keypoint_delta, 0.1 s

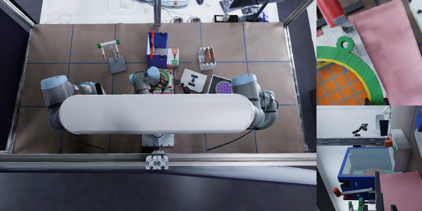R 181 1495 493, -56 0 83, 0 100 0, 36. L -42 1440 453, -1 100 -1, -42 -1 -91, 22. Camera 1607, -1 98 21, 100 1 0

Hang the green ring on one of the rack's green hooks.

R500500500500505500500496500 L501497501509500519491500480
